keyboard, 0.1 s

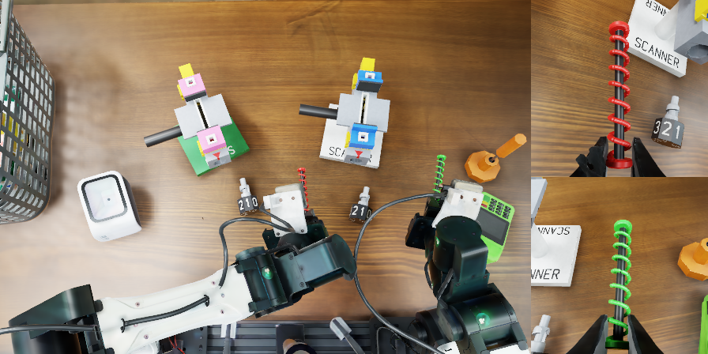R 288 764 196, 15 56 82, 98 1 -19, 14. L 63 783 177, 24 68 70, 92 -38 6, 14. Camera 906, -1 95 30, 100 1 0

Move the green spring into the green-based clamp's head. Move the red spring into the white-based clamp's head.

R> d1 r1 w5 x14 L> d12 f4 s1 e1 l1 x14
